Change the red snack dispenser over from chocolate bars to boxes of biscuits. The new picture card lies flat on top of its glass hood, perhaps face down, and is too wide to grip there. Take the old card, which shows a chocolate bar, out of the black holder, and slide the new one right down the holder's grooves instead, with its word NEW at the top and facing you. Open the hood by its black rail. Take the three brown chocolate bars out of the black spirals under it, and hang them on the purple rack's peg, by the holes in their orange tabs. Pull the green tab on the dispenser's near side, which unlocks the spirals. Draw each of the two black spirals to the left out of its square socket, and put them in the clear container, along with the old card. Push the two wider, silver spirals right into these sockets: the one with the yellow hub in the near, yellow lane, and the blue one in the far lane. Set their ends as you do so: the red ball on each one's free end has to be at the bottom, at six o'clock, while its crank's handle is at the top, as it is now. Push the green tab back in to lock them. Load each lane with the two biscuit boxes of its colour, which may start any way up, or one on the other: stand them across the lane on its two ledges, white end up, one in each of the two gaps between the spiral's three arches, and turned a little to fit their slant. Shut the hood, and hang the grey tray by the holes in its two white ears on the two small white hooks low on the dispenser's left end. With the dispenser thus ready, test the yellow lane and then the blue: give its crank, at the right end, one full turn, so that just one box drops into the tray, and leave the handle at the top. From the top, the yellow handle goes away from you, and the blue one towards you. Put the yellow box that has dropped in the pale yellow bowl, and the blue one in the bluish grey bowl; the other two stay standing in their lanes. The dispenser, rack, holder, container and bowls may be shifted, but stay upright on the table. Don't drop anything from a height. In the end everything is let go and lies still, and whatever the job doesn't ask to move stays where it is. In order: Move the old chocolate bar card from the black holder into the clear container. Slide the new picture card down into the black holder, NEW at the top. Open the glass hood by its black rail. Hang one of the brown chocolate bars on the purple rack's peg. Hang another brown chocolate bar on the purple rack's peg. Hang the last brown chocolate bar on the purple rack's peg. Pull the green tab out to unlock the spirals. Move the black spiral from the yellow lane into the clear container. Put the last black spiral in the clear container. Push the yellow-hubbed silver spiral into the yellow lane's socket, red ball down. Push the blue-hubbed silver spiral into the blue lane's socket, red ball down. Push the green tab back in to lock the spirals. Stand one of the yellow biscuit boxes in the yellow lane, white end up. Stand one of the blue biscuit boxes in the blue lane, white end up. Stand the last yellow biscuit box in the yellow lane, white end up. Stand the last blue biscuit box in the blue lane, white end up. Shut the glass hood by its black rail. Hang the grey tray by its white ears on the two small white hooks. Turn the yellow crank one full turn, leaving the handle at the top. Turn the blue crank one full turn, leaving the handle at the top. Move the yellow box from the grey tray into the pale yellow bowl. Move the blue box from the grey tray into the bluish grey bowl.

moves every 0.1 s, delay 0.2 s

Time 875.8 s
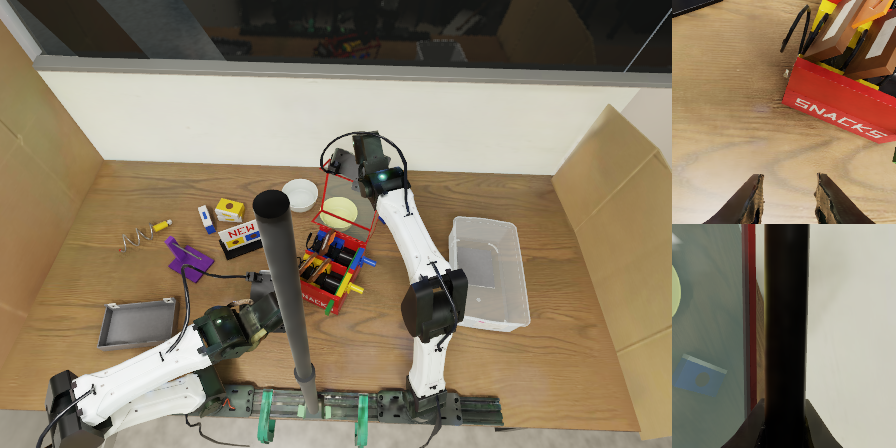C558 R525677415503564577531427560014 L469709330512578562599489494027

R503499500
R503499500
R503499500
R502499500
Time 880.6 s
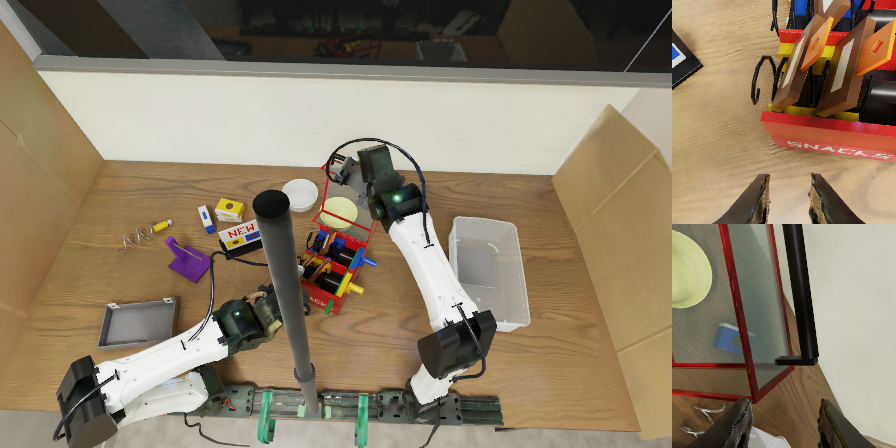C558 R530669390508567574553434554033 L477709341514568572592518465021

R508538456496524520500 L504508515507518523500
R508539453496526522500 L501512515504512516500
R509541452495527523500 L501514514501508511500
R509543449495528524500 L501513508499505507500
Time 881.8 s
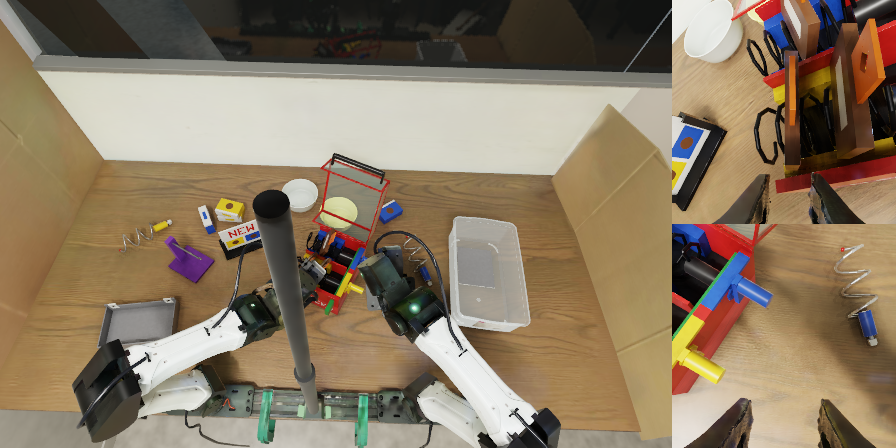C558 R537699338505579561600495498033 L479712350513564576572546449021

R504518492495507502500
R503516496496504499500
R503516496496502497500
R503516496496501497500
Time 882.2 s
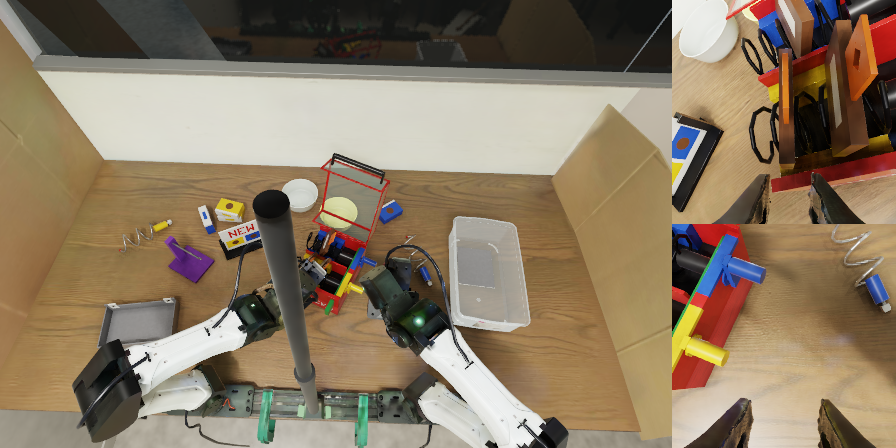C558 R538701335504580560599503489033 L479713349513564575572546448021

R504515497496500496500
R503512498497500497500
R502507500498500497500
R501505500
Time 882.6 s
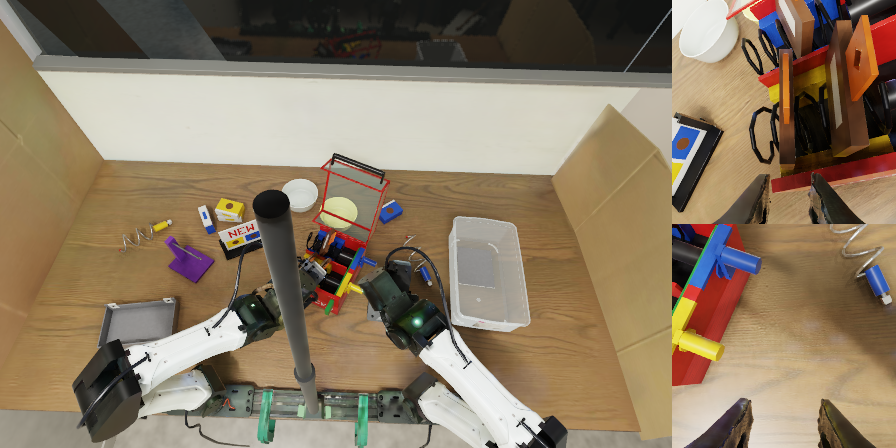C558 R538704334505581558599502488033 L479713350513564576572546448021

R501502501
hold
hold
hold
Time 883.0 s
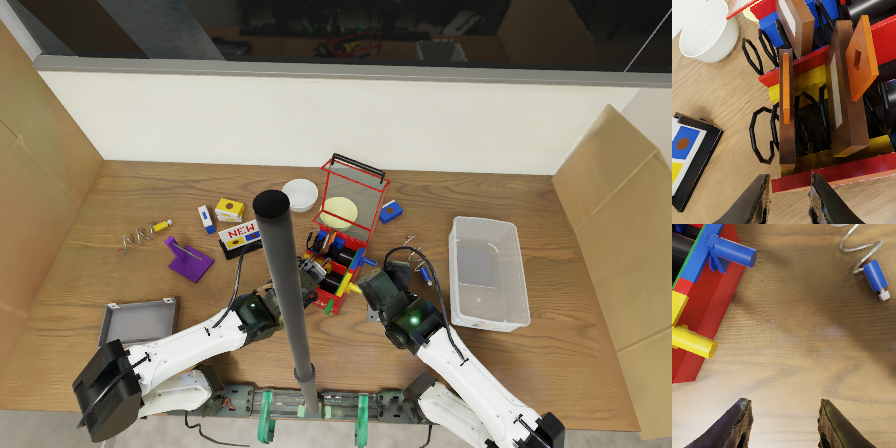C558 R538705334507582557599500488033 L479713350513564576572546448021

L501503504
L502506508
L502510510
L501513510
L501509506
L502508505
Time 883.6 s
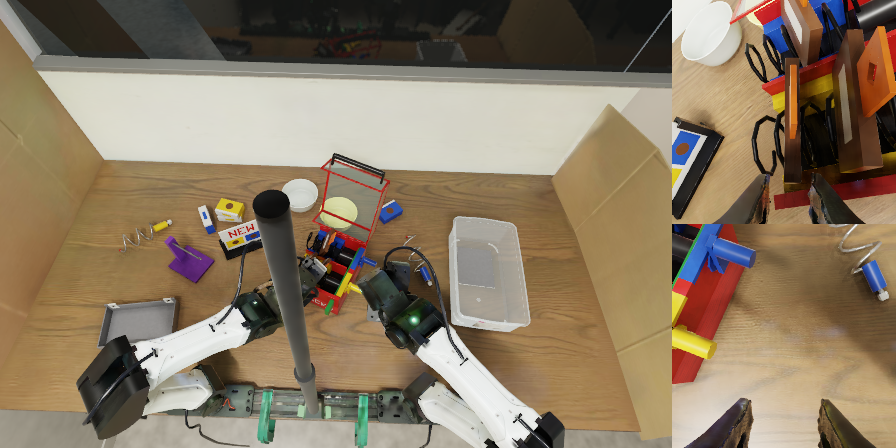C558 R538705334507582557599500488033 L480714353513563577573546450021

L503507505499501500500
L502508506
L501507503
L502507503
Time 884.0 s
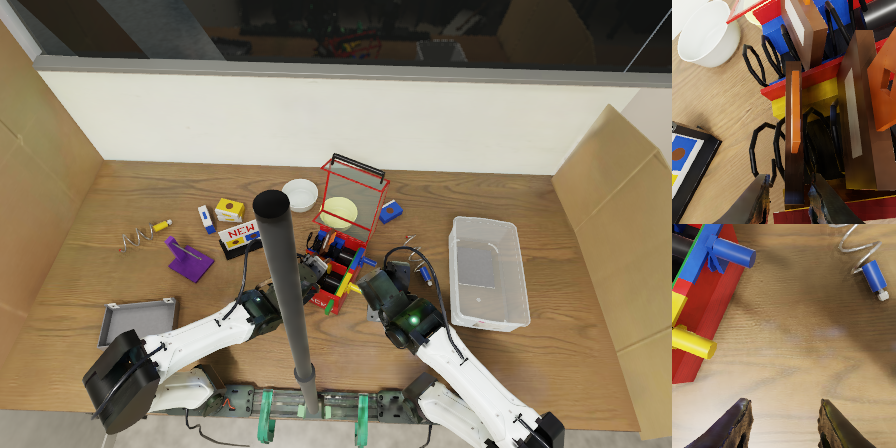C558 R538705334507582557599500488033 L480716355513563576574545450021

L502507504
L502508506
L501507504
L501505502
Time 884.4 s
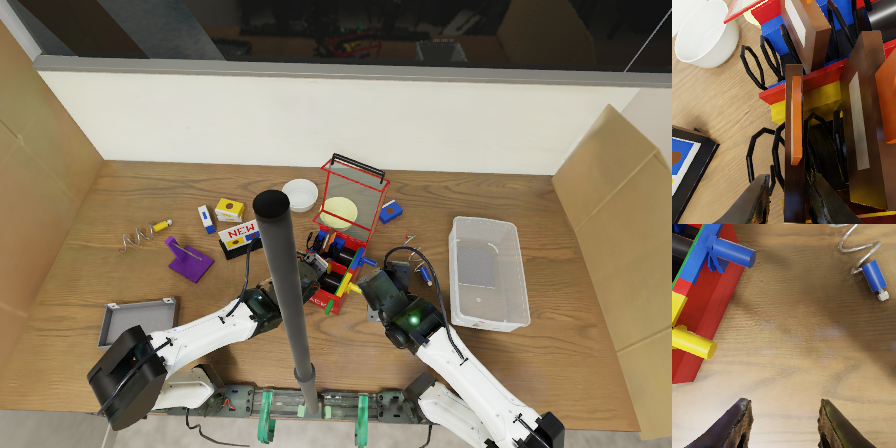C558 R538705334507582557599500488033 L480718357513563576574545450021

L502503500
L502503500
L502503499
L502502499
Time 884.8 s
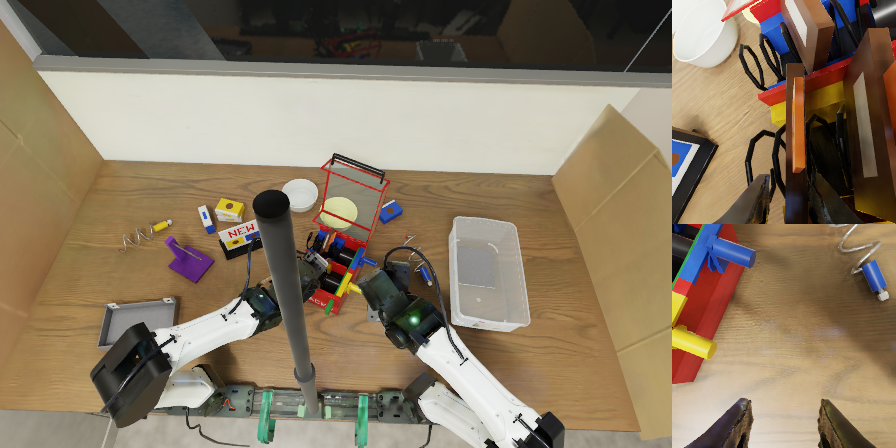C558 R538705334507582557599500488033 L480718358513564576573545449021

L501501499
hold
L501501500499500500479
L501501500499500500479
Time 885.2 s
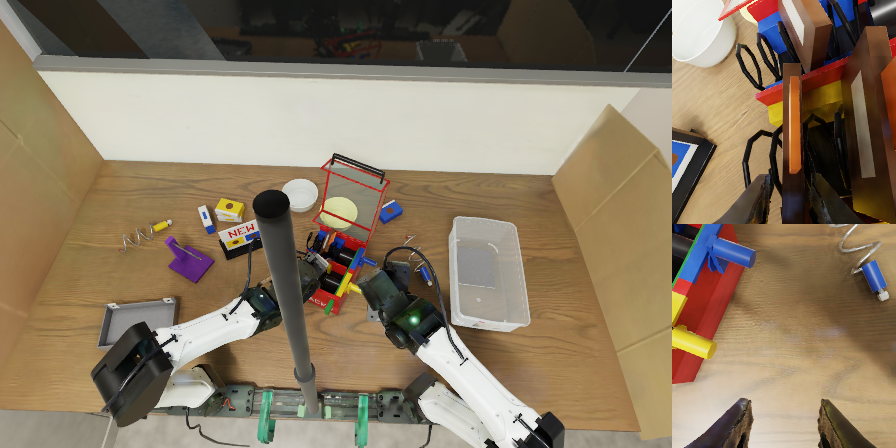C558 R538705334507582557599500488033 L481719358513564576573545449021

L500500500500500500492
L500500500500500500492
L500500500500500500492
L502491499
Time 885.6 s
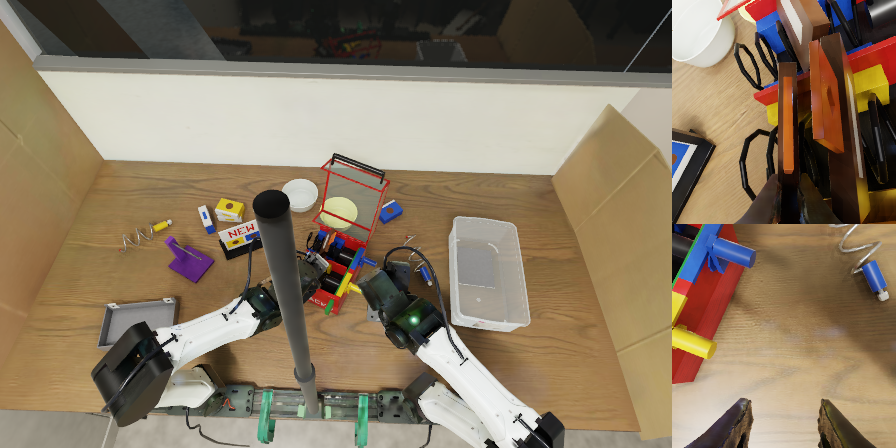C558 R538705334507582557599500488033 L481719358513564576573545449009

L503482498
L505470498
L506458499502499498492
L502458500503499495492
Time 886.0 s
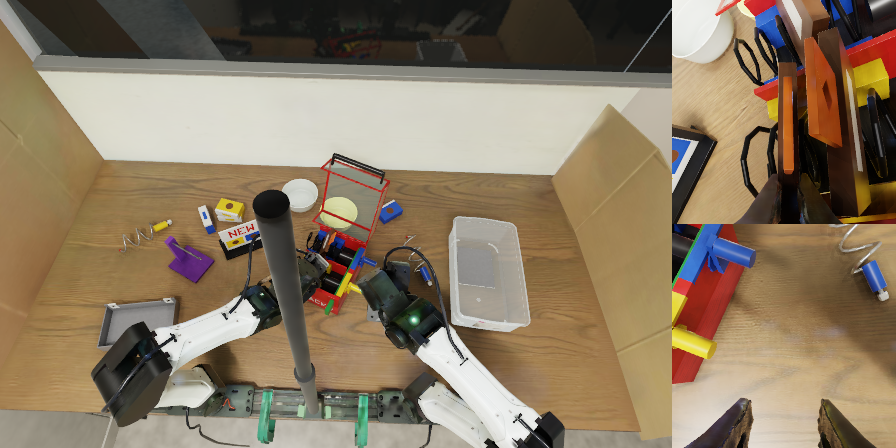C558 R538705334507582557599500488033 L480718357511567573571546447009

L495462501504498492492
L478471502503497489492
L465477503501497487492
L453489501499498487492
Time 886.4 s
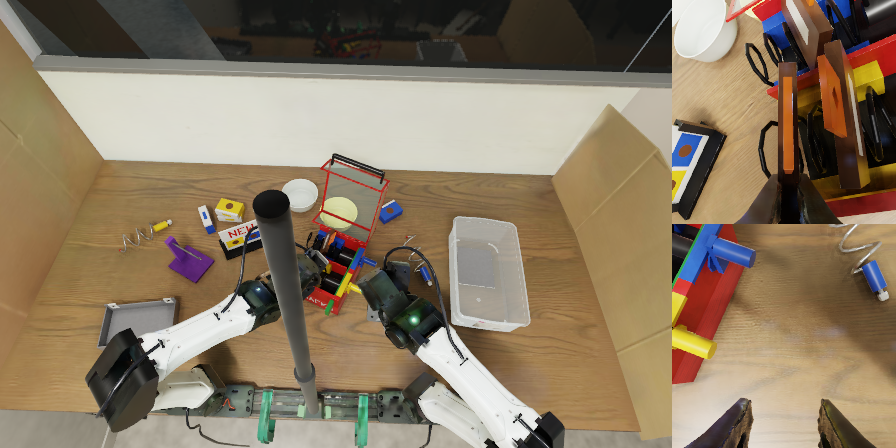C558 R538705334507582557599500488033 L478711356512568572572544447009

L450504496496500489492
L454513494495503490492
L460515493496505490492
L465515494497506490492
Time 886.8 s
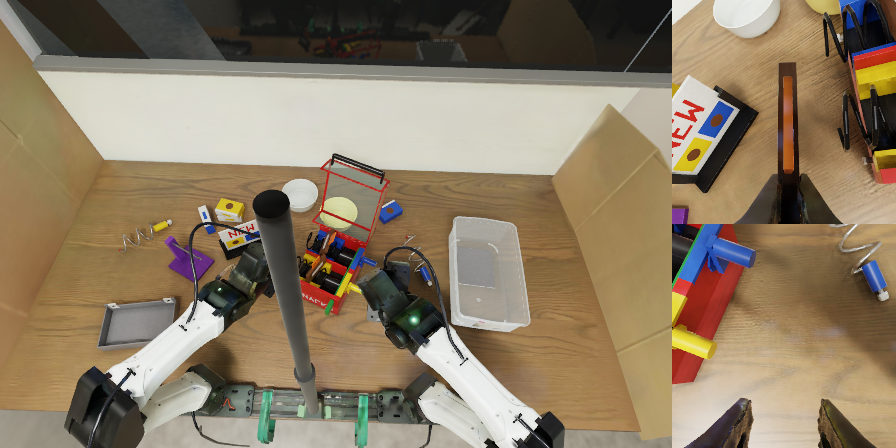C558 R538705334507582557599500488033 L455712358513570571583531454009

L469514495498507490492
L471513496498507490492
L472513496499507490492
L471514498500507490492
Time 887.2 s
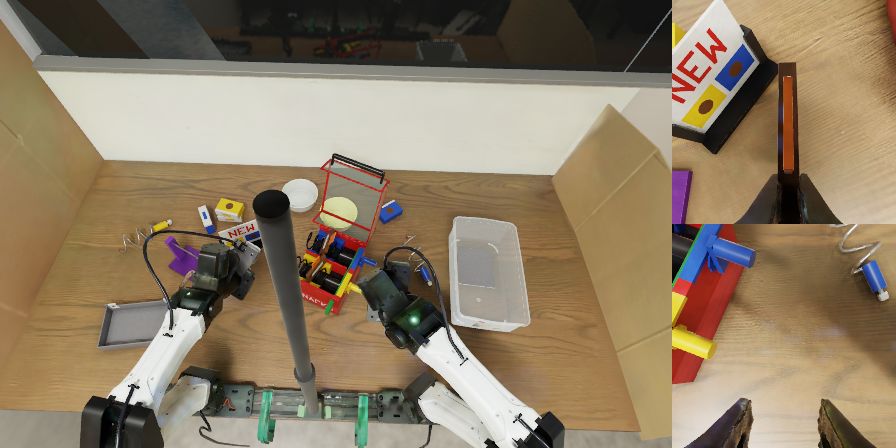C558 R538705334507582557599500488033 L440719357517573566587520455009

L469517498499507490492
L466517498499507490492
L465516498500508490492
L470508502502508492492
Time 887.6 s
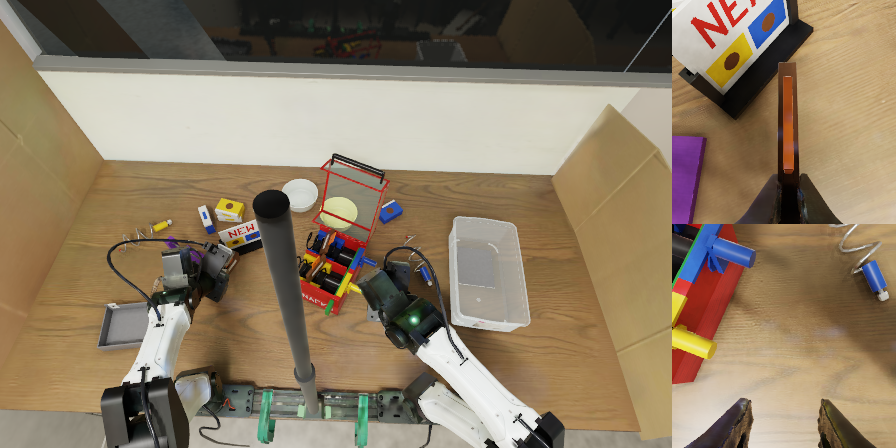C558 R538705334507582557599500488033 L424728355524575561590506458009

L475497508505508494492
L479485517508508498492
L481483519509507500492
L489484516508506501492
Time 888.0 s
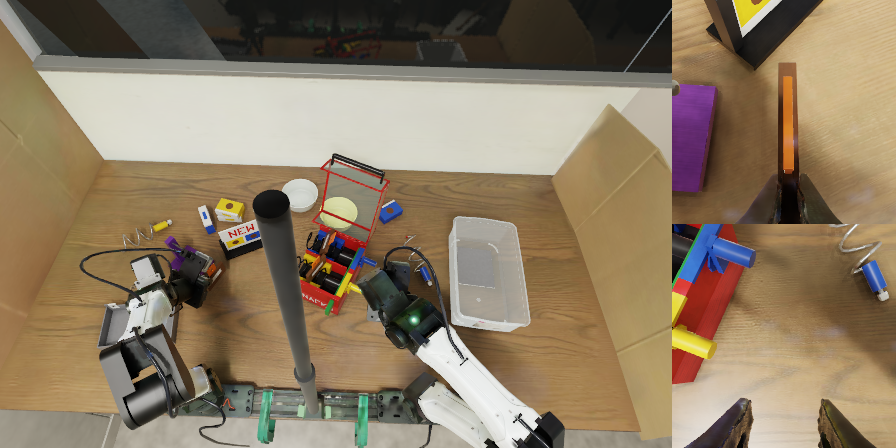C558 R538705334507582557599500488033 L416733355530576558590497456009

L495485511507504501492
L499485509506503501492
L498486508505502500492
L498486508505502500492
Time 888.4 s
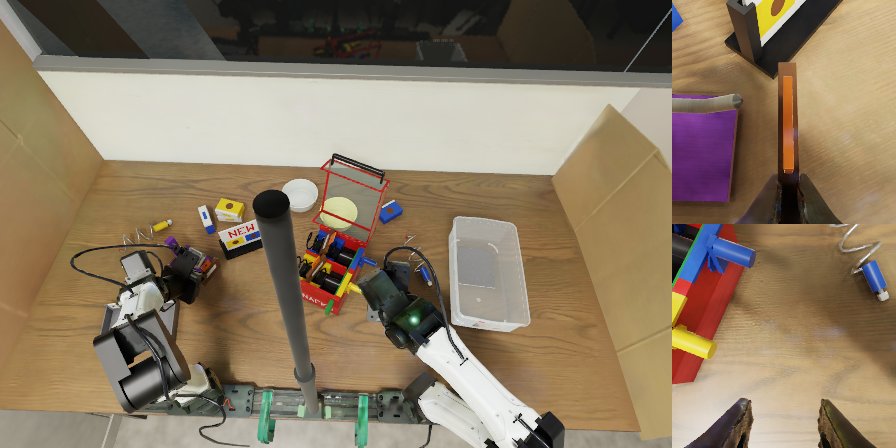C558 R538705334507582557599500488033 L414732357532574559588498453009

L498486508505502501492
L498489507505502501492
L499493504503501500492
L499495502
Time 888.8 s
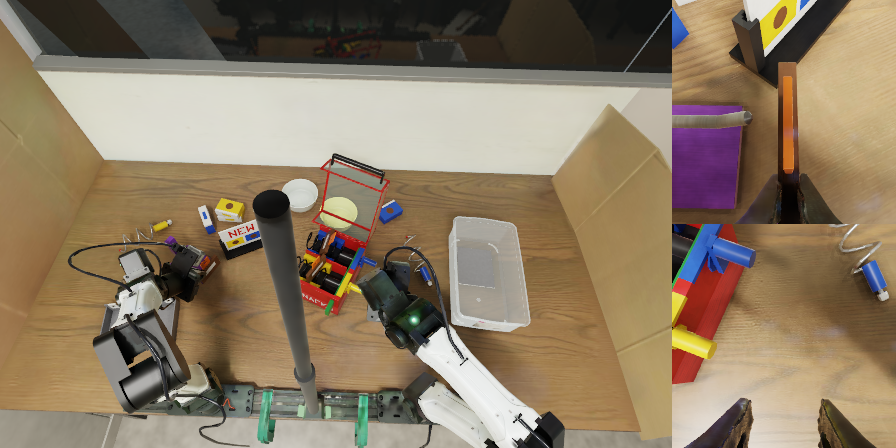C558 R538705334507582557599500488033 L413730358533573560588500452009

L499497502
hold
hold
hold
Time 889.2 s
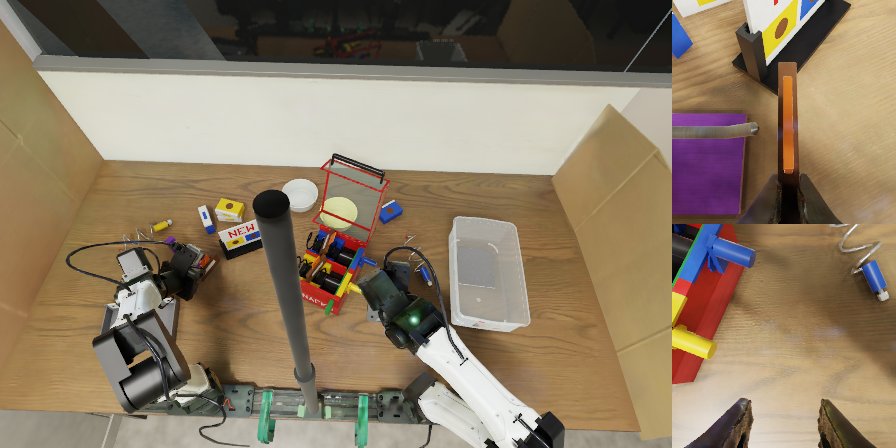C558 R538705334507582557599500488033 L413729359534571561587500451009

L499499501
L497499501500500502492
L496499502
L496499502499501502492
L495501501
L494503501
L494506500
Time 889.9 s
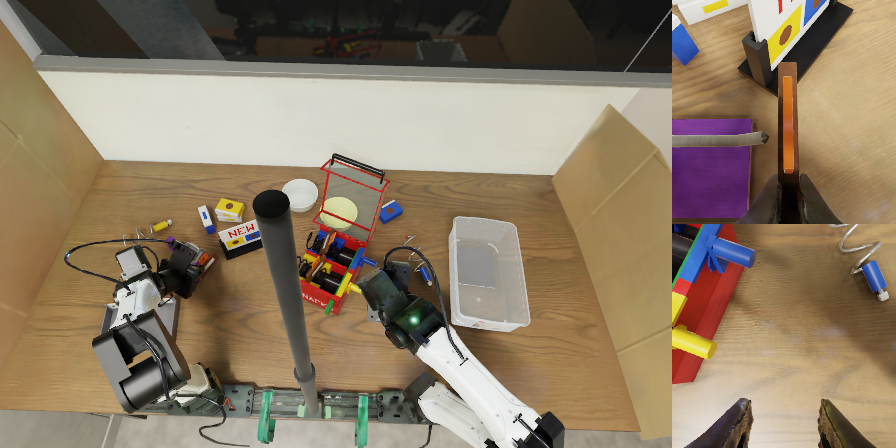C558 R538705334507582557599500488033 L412727360533571562587503451009

L495507500
L495507500
L494507501
L494507501
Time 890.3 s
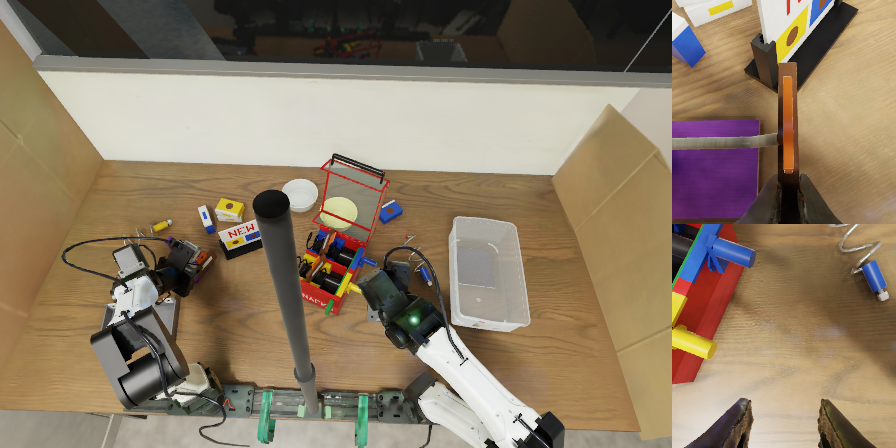C558 R538705334507582557599500488033 L411728361533571562587503450009

L494507501
L495506500
L495505500
L496505499
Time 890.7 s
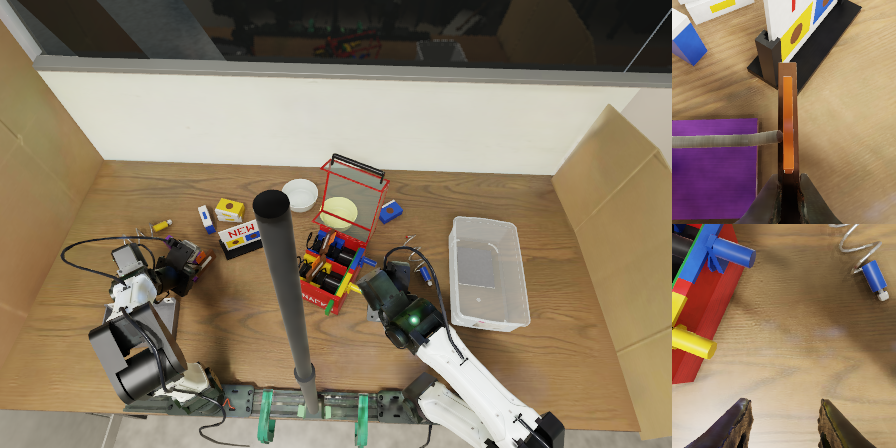C558 R538705334507582557599500488033 L410728361534571561587502450009

L497505499
L497505499
L497505499
L498504499
L499503500
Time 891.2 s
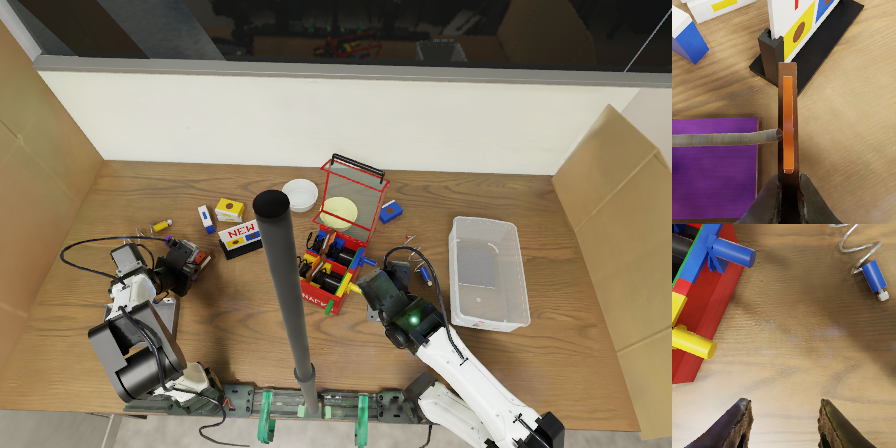C558 R538705334507582557599500488033 L409729361534572561587502450009

L499502500
L499502500
hold
hold
